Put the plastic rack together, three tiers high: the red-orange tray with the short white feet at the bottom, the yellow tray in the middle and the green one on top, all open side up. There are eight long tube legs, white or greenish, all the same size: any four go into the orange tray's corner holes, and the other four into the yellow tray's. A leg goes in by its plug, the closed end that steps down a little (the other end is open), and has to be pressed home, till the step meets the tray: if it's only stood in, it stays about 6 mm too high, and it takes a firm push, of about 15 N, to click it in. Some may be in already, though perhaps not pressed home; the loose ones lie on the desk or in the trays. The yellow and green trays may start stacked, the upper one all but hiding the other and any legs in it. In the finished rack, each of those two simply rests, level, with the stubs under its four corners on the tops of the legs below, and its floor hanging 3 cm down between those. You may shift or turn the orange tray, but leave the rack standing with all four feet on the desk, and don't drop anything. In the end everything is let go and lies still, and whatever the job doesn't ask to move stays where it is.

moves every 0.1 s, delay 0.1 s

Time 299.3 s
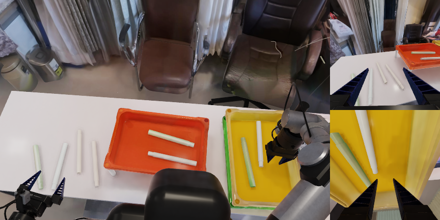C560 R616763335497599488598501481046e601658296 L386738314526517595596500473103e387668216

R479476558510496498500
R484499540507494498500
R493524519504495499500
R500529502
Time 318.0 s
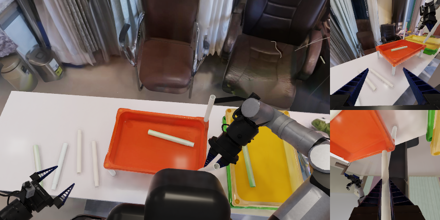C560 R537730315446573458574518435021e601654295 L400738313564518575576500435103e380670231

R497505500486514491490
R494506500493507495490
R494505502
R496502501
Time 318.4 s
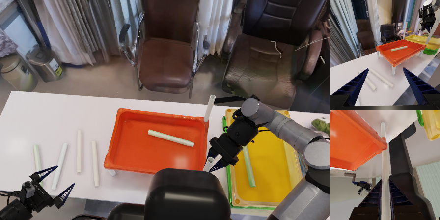C560 R536731315446571455564500423021e600655297 L400738313564518575576500435103e380670231

hold
hold
hold
R501505502501500499490
R503510502
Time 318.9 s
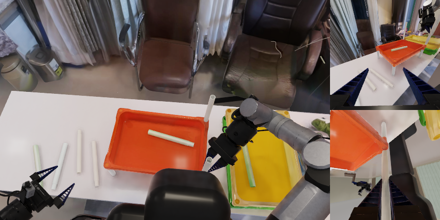C560 R536732315446572455564500423021e600655297 L400738313564518575576500435103e380670231

R502509501
R501506501
R500506501
R501507501
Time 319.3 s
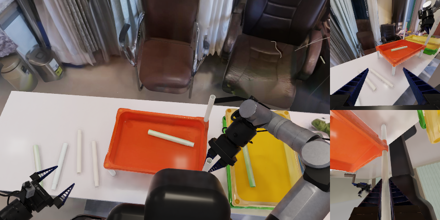C560 R536735315447572456564500423021e599656297 L400738313564518575576500435103e380670231

R501508500
R500508501
R500505501
R501502501
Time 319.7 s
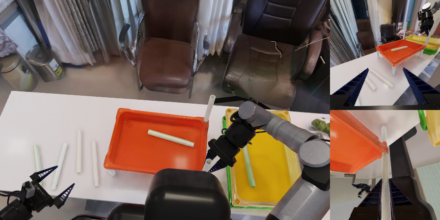C560 R536737315447572456564500423021e599658298 L400738313564518575576500435103e380670231

hold
hold
R500504500
R500508500
R501509500501500499490
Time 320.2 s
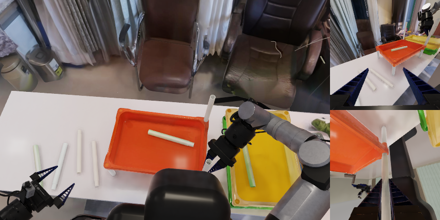C560 R536738315447572456564500423021e599658298 L400738313564518575576500435103e380670231

R502508501
R503506500
R504507500
R502507499
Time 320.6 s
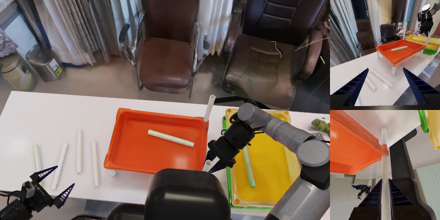C560 R536740315447572456564500423021e599659298 L400738313564518575576500435103e380670231

R501506498
R499503499
R498502500
R499502502
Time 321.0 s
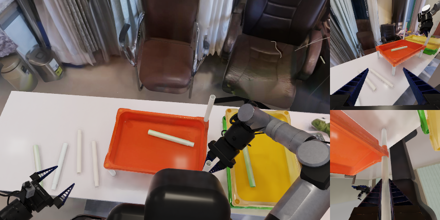C560 R537741316447573457564500423021e599659298 L400738313564518575576500435103e380670231

R501502503
R502502501
R501503499
R501503499
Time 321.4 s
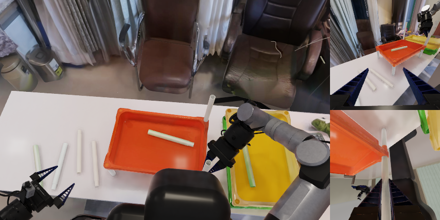C560 R537741316447573456564500423021e598660299 L400738313564518575576500435103e380670231

R501502500
R501502500
R501502500
R501502500
R501502500
R501502500
R501502500
R501502500
R501502500
R501502500
R501502500
R501502500
R500501500 L499503497499502500460
R500499500 L499506495499503501460
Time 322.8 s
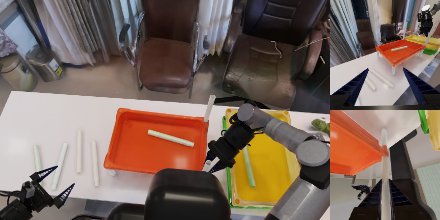C560 R537741316447573456564500423021e599659299 L400738313564518574576500435096e379669232

R500499500500500500532 L506511498497510505460
R500499500500500500532 L513513501495517508476
R504494504500500500525 L528512512494522511489
R508488507500500500506 L542512520494525512500
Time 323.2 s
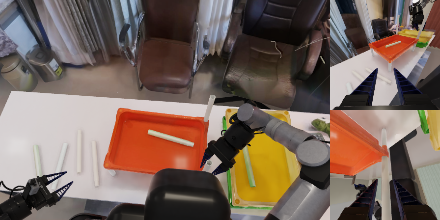C560 R537741316447573456564500423048e599659299 L404743313575528561562503422048e378669240

R515477516 L554507526496525511500
R521468522 L556506528497523511500
R517476520502502500500 L555503527498520509500
R511488513501503500500 L551500527499516508500
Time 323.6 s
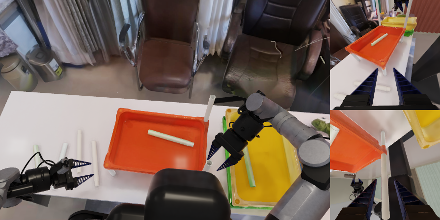C560 R544732321447573456564499423051e599657298 L426748322584545531532505405047e376665258

R521489511500510500500 L548499527500514507500
R534486515501517499500 L548497527502514506500
R549486515502522497500 L551497528502513506500
R555486514502523497500 L553497529502513507500
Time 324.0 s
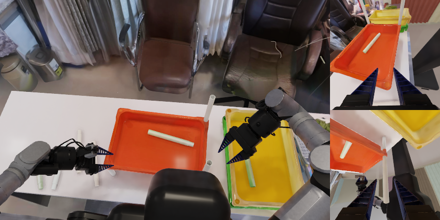C560 R555726326441574467549500413051e604654292 L446749332583555513511507401047e378671269

R551489511501521498500 L556496530503513507500
R544491509501519498500 L558496531503512507500
R528496505501513499500 L558498532503511508500
R515499503501508499500 L558499532503511509500
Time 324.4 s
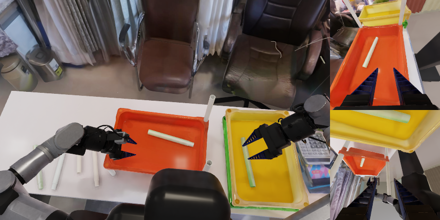C560 R575722329437576486522500402051e612652281 L470749344577564501493510401047e387682288

R505500501500504500500 L558500531504510510500
L557501532504509510500
L554508531505509511500
L551515532506508513500
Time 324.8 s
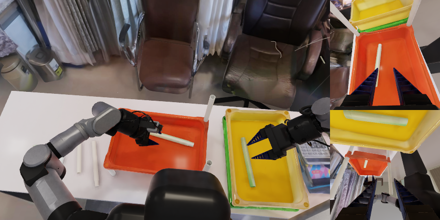C560 R578722330437577490517500401051e614651278 L495750356567574494476514404047e406687308

L531529522503504509500
L513539514501501504500
L499536508
L499523503
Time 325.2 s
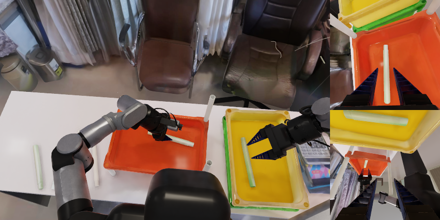C560 R578722330437577490517500401051e614651278 L507761363558581494469516406047e425690317

L497511503
L498505500
hold
hold
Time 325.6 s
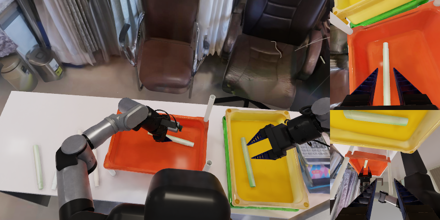C560 R578722330437577490516500401051e614651278 L507766364558581494469515406047e428693317

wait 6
L499507501
L499514501
L500520501
L500521503
L500518503
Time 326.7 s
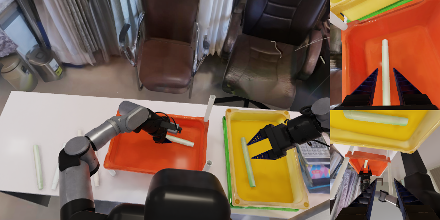C560 R578722330437577490516500401051e614651278 L507772364558581494469516406047e429695316

L500514502
L501507501499499499460
L501502500499499499460
L501500500500500500468
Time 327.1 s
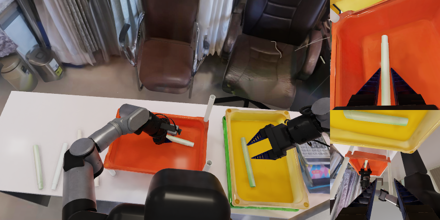C560 R578722330437577490516500401051e614651278 L506776365558581494469515406026e432698316

L501500500500500500479
L501500500500500500479
L502500500500500500479
L501495499
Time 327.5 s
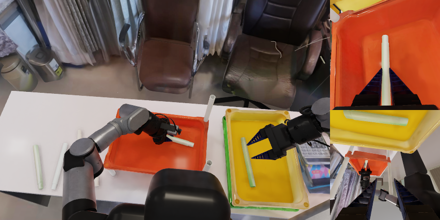C560 R578722330437577490516500401051e614651278 L506776365558581494469515406021e432698316

L500489498
L498480498
L498475497
L499478498
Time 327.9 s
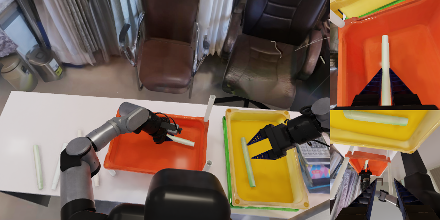C560 R578722330437577490516500401051e614651278 L506771364558581494470515406021e429696316

L499483499
L499491500
L499496501
hold
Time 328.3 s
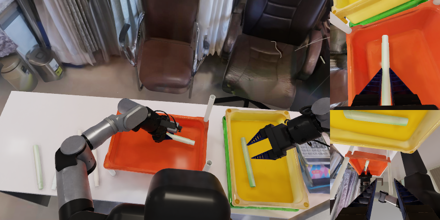C560 R578722330437577490516500401051e614651278 L506766363558581494469515406021e426693317

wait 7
L500494501501501500490
L500489501503502501490
L493480504510507504490
L487475506516513507490
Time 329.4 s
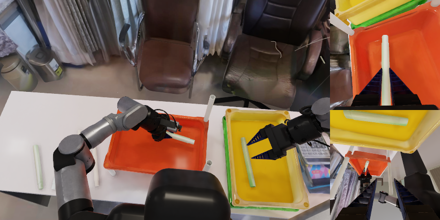C560 R578722330437577490516500401051e614651278 L505762364557582496467519408021e424690317

L477473509520516509490
L469474509522518511490
L462476512523517512490
L461477513523517512490
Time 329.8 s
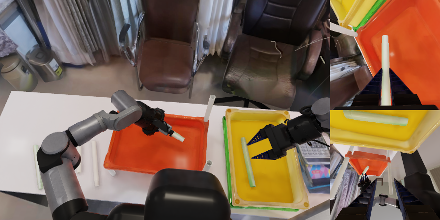C560 R578722330437577490516500401051e614651278 L494751370546588511443539427021e415681315

L458479514523517512490
L458480515523516512490
L457482515522516513490
L458482516522516514490
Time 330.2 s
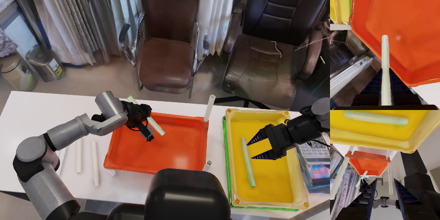C560 R578722330437577490516500401051e614651278 L476741378536587533421547460021e403674308

L459483518522515514490
L460484517522515514490
L461486518521515514490
L462488518521515515490
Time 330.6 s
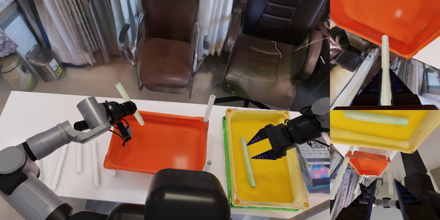C560 R578722330437577490516500401051e614651278 L459733387529578555407537496021e393669299

L465491518521514515490
L469495517520514516490
L477501514518513514490
L482506512515511513490
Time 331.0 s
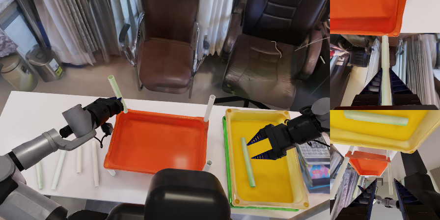C560 R578722330437577490516500401051e614651278 L446728395528563572404513526021e387668292

L490509507508507508490
L497509503503503503490
L499505501
L500503500
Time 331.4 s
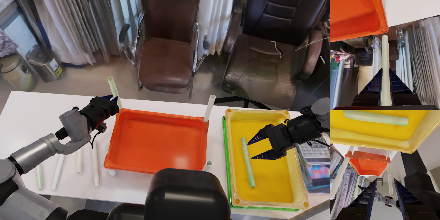C560 R578722330437577490516500401051e614651278 L442731398528557577406500535021e386671290

hold
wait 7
L500505498
L499509497
L500509497
